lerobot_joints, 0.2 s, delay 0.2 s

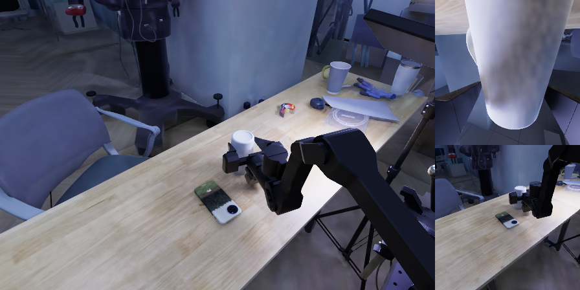R joints -26 164 82 83 0 -179, 547 -262 103, 90 -43 1, 43 90 2, 85. Camera 165 248 595, 54 -56 -62, -72 -70 0
{"j1.pos": -25.6, "j2.pos": 164.2, "j3.pos": 81.9, "j4.pos": 83.1, "j5.pos": -0.2, "j6.pos": -179.0, "grip.pos": 99}

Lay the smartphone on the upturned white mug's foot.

{"j1.pos": -25.6, "j2.pos": 144.3, "j3.pos": 64.3, "j4.pos": 63.1, "j5.pos": -0.2, "j6.pos": -178.8, "grip.pos": 99}
